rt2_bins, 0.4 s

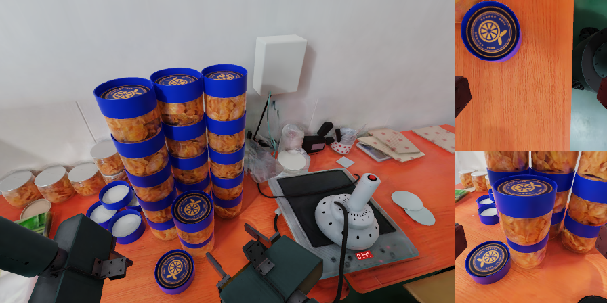R 597 -7 192, 75 60 -28, 63 -78 0, 86. L 534 194 149, 8 -34 -94, -97 -24 0, 86. Base. Camera 388 0 596, 77 0 -64, 0 -100 0

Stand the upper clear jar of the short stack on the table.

0 130 132 127 132 124 133 0 128 128 128 128 128 128 0 130 129 128
